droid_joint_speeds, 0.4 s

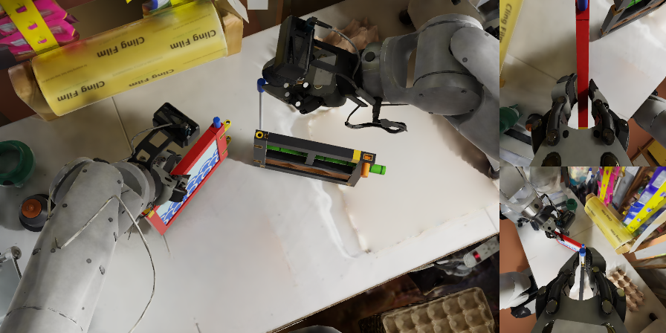R joints 73 -43 -52 -91 38 -32 34, 507 -156 365, 47 73 -50, 85 -53 1, 11. L joints 118 89 -113 -88 -54 -28 -22, 497 11 168, 26 -44 -86, -86 -50 0, 19. Camera 200 2 1063, 28 -12 -95, -39 -92 0

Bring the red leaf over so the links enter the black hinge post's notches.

[0.00, 0.00, 0.00, 0.00, 0.00, 0.00, 0.00, 1.00, -0.12, -0.04, -0.02, -0.22, 0.05, 0.02, 0.08, 0.96]
